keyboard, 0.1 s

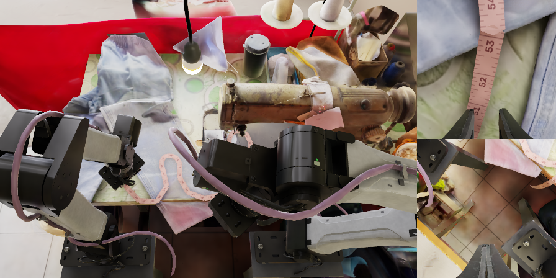R 38 538 146, -29 96 4, 72 19 67, 0. L -231 809 325, -20 96 18, 67 1 74, 17. Camera 835, 1 88 48, 100 -1 0

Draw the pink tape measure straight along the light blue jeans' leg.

-
